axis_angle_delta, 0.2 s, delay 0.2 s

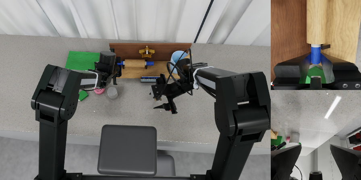R 323 -79 117, -16 69 -71, -97 -23 0, 64. L 537 82 65, 69 -23 -69, -71 0 -71, 20. Camera 90 -10 814, 37 2 -93, 0 -100 -2

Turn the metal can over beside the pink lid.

right position: 2.3 5.1 -1.7; rotation: 0.41 -0.15 -0.90 7.4; gripper: 6.4
left position: -0.1 0.0 0.0; rotation: -0.03 1.00 0.00 0.5; gripper: 3.2
